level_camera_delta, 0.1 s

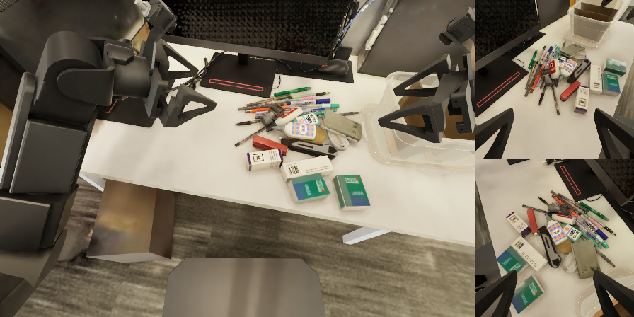R 265 262 256, -57 71 41, 59 0 81, 85. L -65 256 290, 79 50 36, 41 1 -91, 89. Base. Camera 461, 0 87 50, 100 0 0

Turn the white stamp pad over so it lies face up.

R500500500500500500501 L500500500500500500501 B510500502
